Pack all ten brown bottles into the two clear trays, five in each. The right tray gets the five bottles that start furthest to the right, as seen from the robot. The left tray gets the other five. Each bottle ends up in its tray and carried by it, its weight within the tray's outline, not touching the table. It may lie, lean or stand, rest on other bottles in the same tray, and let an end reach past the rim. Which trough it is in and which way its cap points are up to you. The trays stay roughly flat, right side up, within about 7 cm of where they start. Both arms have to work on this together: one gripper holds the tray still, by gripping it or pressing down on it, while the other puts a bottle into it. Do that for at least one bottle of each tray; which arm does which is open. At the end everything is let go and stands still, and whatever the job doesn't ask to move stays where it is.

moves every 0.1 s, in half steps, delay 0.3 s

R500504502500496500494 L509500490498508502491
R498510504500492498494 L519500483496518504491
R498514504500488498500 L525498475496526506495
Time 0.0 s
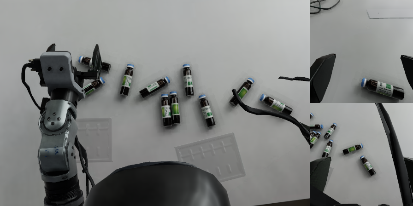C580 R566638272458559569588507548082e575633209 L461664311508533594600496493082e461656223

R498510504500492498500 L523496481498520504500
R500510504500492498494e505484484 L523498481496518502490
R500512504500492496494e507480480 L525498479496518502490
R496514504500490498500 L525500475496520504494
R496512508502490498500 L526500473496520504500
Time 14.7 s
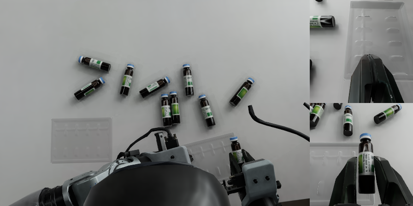C580 R539672257482556581598500522018e550621180 L518679254578560517521500402000e442647228

L494508500
L494508500
L494508500
L494508500
L494510500
L494514500
L494516500
L492518500
L490518497
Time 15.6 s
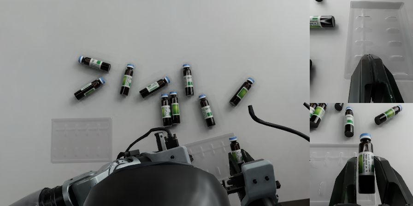C580 R539672257482556581598500522018e550621180 L519679254578560517521500402000e442647228

L490518497498498506500
L488518497498498506500
L488518497498498506500
L488518497498498508500
L488518497498498508500
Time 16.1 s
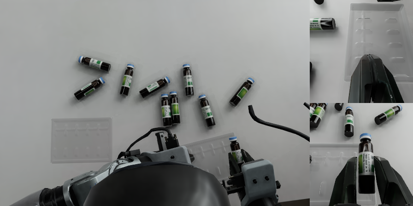C580 R539672257482556581598500522018e550621180 L519679254579558517521500402000e442647227

L488518497498498508500
L488518497498500508500
L488518497496500508500
L488518497496498508500
L488518497496498508500
L488518497496498508500
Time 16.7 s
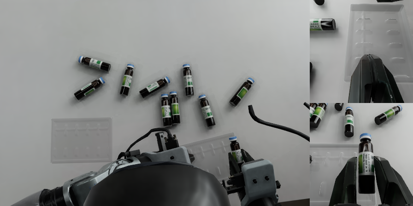C580 R539672257482556581598500522018e550621180 L519679254580558518521501402000e442647227

L488518497496498508500
R496512498 L488518497496498508500
R494524496 L488518497496498508500
R494526494 L488518497496498508500
R498522494 L488518497496498508500
R500518496 L488518497496498508500
R502514498 L488518497496498508500
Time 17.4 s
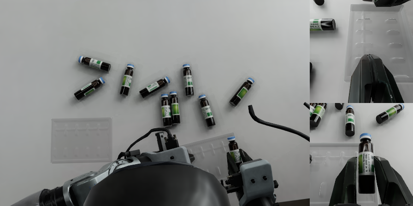C580 R538673257481556581598501522018e550622180 L519679254580558517521501402000e442647227

R500512498 L488518497496498508500
R500508498500500498514 L488518497496498508500
R500506498500500498507 L488518497496498508500
R502504498 L488518497496498508500
R502502496 L488518497496498508500
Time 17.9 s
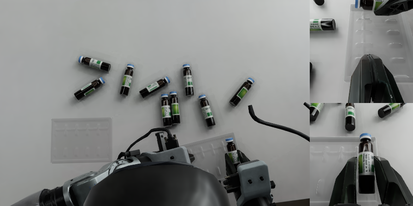C580 R538676257481556581598501522019e550623181 L519679254580558517521501402000e442647227

R502502498 L488518497496498508500
L488518497496498508500
R500504496 L488518497496498508500
R502490498 L488518497496498508500
R504478498 L488518497496498508500
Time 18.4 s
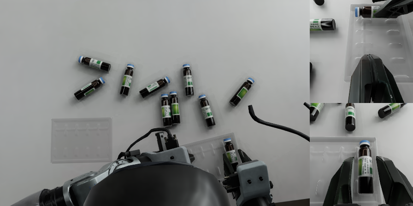C580 R538676257482555581598500522025e550624181 L519679254580558517521501402000e442647227

R506468502 L488518497496498508500
R504470502 L488518497496498508500
R504472502 L488518497496498508500
R496482502500486500500 L494510500496498508500
R490488503500472500500 L500504500496498508500
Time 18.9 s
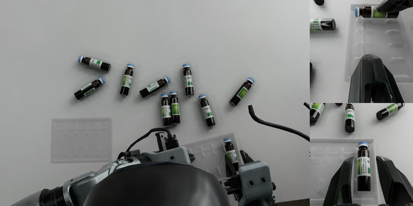C580 R538674256482556581598499522025e550622180 L519679254580558517521501402000e442647227

R484494503500464500495 L506496500496498508500
R478494505500464500495 L510490499496500506500
R478496505500470500495 L508480500
R478496505498476500500 L506468498
R480494505500478500500 L504458500
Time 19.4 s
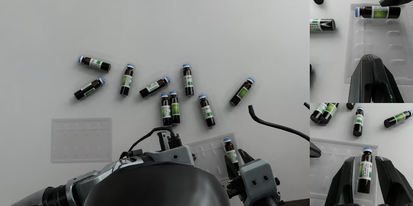C580 R537671256470556577593499537023e555620181 L520679254578561517522500402000e444648228

R484496503500482500500 L510454503502502494500
R478496505500480498500 L508452508505500490514
R472496506500476498500 L503456512505498490507
R468496504500476498500 L499460514505496490500
R468498502498476500495 L497466516505496490500
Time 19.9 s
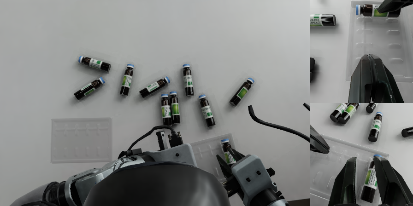C580 R532671257457557570585499553019e560622184 L518677254573566516522498403001e445649230

R466498502498476500495 L493472518505496490500
R464498502498476500500 L493474518505496490505
R472498500498482500500 L501472514505498488505
R476498501500486500500 L501472516507498488507e482486507
R478496501500486500500 L495474520507496488505e478482507
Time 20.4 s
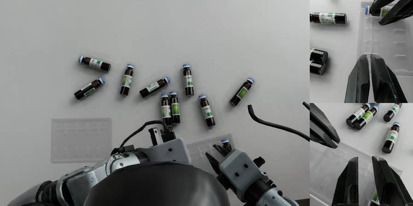C580 R526670258447558562575498566015e564625188 L515674256572567518526499403004e445648230

R474496503500486500500 L489474523505496488500
R474496503500486500500 L491474524505494488500
R474498503500486500500 L489474525505494490500
R480498501500486498500 L493476522505496490500
R480498501500486498495 L491476524505496490505
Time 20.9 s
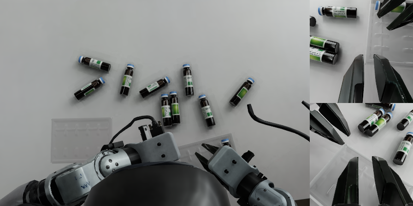C580 R520671258440558555567498574015e566629193 L510674259571567521530499405012e440645230

R478496501500488500495 L489478525507496490505
R474496503500486500500 L486476527507496490500
R474496503500486500500 L486476529507496490500
R474496503500486500500 L486476529507496490500
R474498501498486500500 L486478529507496490500
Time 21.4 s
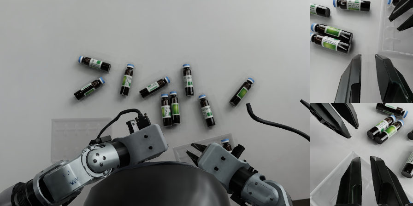C580 R516671259436559550560498580011e567632197 L505674262570567524534498406017e436642229

R482498499498490500500 L495476522507496490500
R482498499500492500500 L495476524507496490505e488482503
R480496501500490500500 L493478524507498490505e486480503
R474494505502488500500 L486480529506496492500
R474496505500488500500 L488478527507496490500
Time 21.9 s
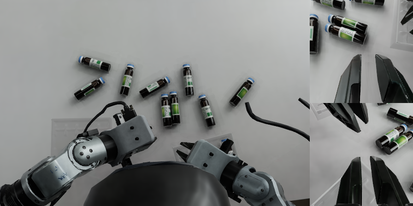C580 R511671259432559543553499585010e568637202 L499674266569567527538498407017e433639227

R474496503500488500500 L484478529507496490500
R474496503500488500500 L484478531509496490500
R478498501500490500500 L490476530509496490500
R478498501500490500500 L488476529508496492505
R478500503500488500500 L486478529508496492505
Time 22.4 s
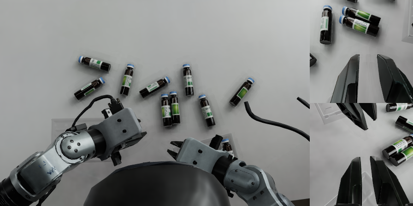C580 R506671260429560538546499589010e567640208 L494674270568568528541497409021e430636227

R476500505500488500500 L482478531508496492500
R474500505498488500500 L482478531508496492500
R474500503498488498500 L482478533508496494500
R476500503498488498500 L482478533508496492500
R478502501500490498500 L484478533508496492500
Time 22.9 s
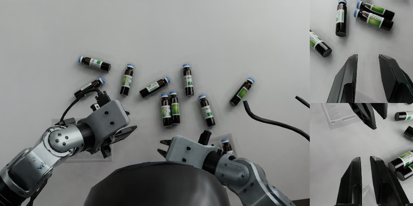C580 R501671260426560531538499592010e565643214 L488674274567568531545497411026e429634226

R476500503500490500500 L482476535510496493505
R474500505500488500500 L482478533510496495505
R474500507500488500500 L480478535510496495500
R474500505500488498500 L480478535510496495500
R474500505500490498500 L478478535510496495500
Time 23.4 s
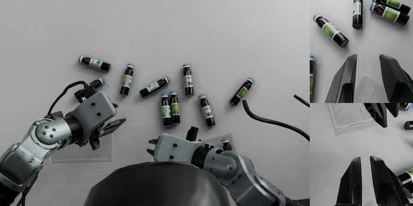C580 R496671260424560525531499595010e563646220 L483675277566568533548496412028e428632225

R474498505500488500500e477510525 L480476537510498495500
R476500505500490500500 L480476537512498495500
R484498507502492498500 L486476531512498495500
R480496507502492498490 L486476531512498495500
R478498507502492498490 L482478533510498497500
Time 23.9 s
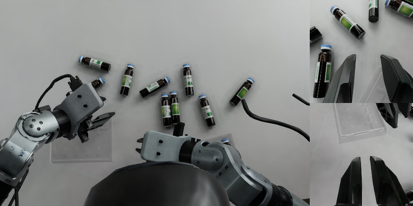C580 R490671261423561518523500597010e559648226 L476675281564568535551495414030e428631226

R471498508500490500500 L478478537510496497500
R473498509500488500500 L478476539512496497500
R473498509500488500500 L478476537512496497500
R474498505500490500500 L478474537512498497500
R474496505502490502500 L480474537512498497500
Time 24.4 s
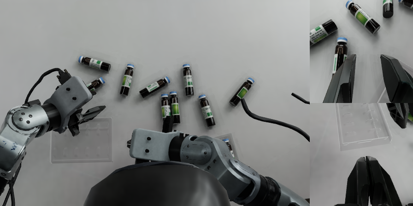C580 R486672261422561514517500598000e555649230 L472676284563568536554495416030e427631226

R476494505502490502500 L482476535512498497500
R482494505502492502500 L490476530512498497500
R480492505502494502500 L501474524512500495500
R480492505500494502500 L507472520512502495500
R476490507502492502500 L509472521514502495500
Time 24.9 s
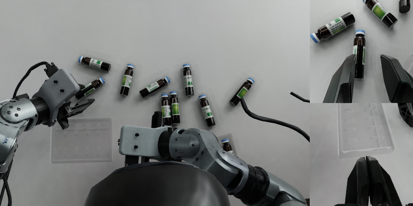C580 R481672262422562508510500599000e552650235 L465677288561569539557496418030e428630227

R480492507502492500500 L509472521514502495500
R480494505502492500500 L509472521514502495500
R482492505500494502500 L507478514508502496500
R484492505500494502500 L505486510506502496500
R484490507502494502500 L504492504
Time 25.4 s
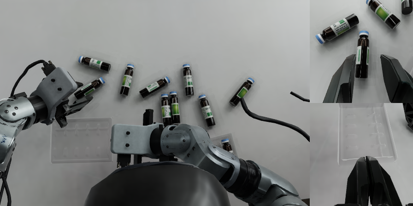C580 R477672263422562505506500600000e549650238 L465676290562568540557497418030e428630228

R484490507502494502500 L502496500
R484490505502494502500
R486490505
R486490507502496502500
R486490507502496502500
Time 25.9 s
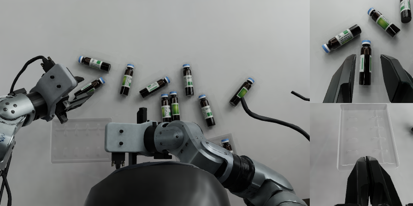C580 R475673263422563502503501600000e547649240 L466673291563565542556499417030e428631228

R486488507504494502500
R486488505504494502500
R484488505502494504500
R484490505502496504500
R484488507
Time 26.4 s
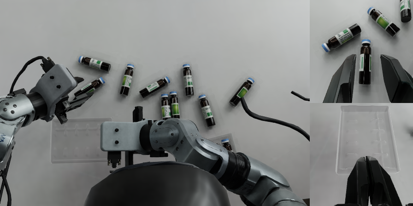C580 R473673263423563500501501600000e545649241 L466673291563565542556499417030e428630228

R485488509502496502500
R490488507
R494490506
R494486506
R494486506
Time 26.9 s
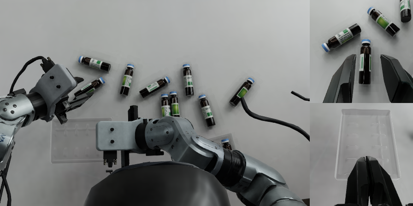C580 R471673263422563498499501600000e544649242 L466673291563565542556499417030e428630228

R494488506
R496490506
R496492506
R498494504
hold
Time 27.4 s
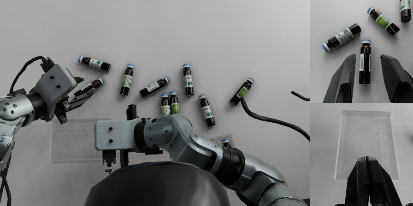C580 R471673263422563498497501600000e544649243 L466673291563565542556499417030e428630228

hold
hold
L502512504500502502500
L504524506500504502500
L506530508500506502500
L506532502
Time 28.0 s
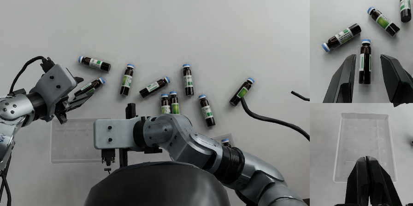C580 R471672264422562498498500600000e543648244 L466673291563565542556499417030e428631228

L504532500
L504528498
L504524498
L504516498500502500476
L504510498500502500476
